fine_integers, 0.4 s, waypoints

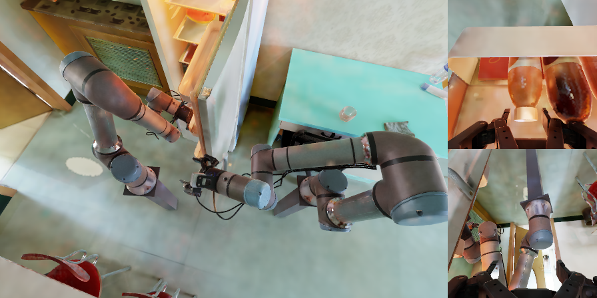R -39 154 365, 35 79 -50, -91 41 0, 88. L 289 130 122, -21 -84 -50, 97 -24 0, 51. Camera -278 13 1130, 40 1 -92, 6 -100 1
-3893,15393,36507,-11794,18208,6864,8758,28949,13050,12246,18090,14103,-10380,5141

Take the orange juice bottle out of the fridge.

-3894,15398,36516,-11778,18196,6870,8717,28874,12794,11952,18099,14126,-10376,5160
